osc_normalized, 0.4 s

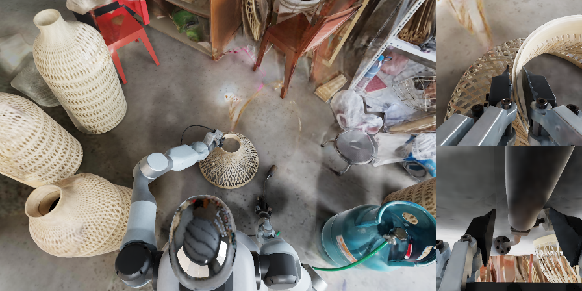R 349 -330 16, 73 -13 -67, 17 99 -1, 50. L 711 -74 246, 61 -47 -64, -61 -79 0, 11. Camera 10 -22 1554, 44 -1 -90, 0 -100 1

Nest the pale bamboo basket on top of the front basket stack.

[0.016, -0.012, 0.219, 0.004, -0.027, 0.001, -0.09, -0.005, 0.026, 0.320, -0.003, -0.003, 0.001, 1.00]
